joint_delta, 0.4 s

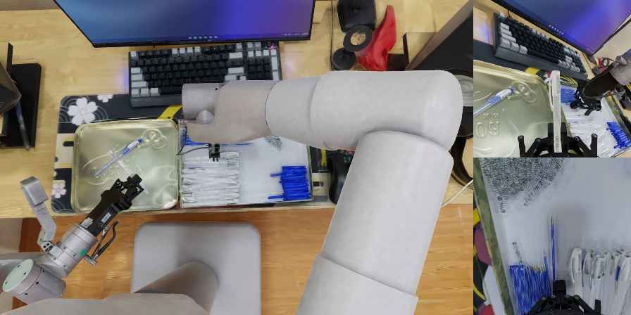R joints 94 22 -127 -91 -123 -46 -31, 375 -115 9, -4 1 -100, -100 0 4, 0. L joints -28 62 103 -127 -71 -44 29, 284 60 82, 79 -54 -30, -25 -72 65, 8. Camera 164 -166 768, 23 0 -97, -2 -100 -1

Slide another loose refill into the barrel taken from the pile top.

R500536497488510492517500 L500500500500500500500492
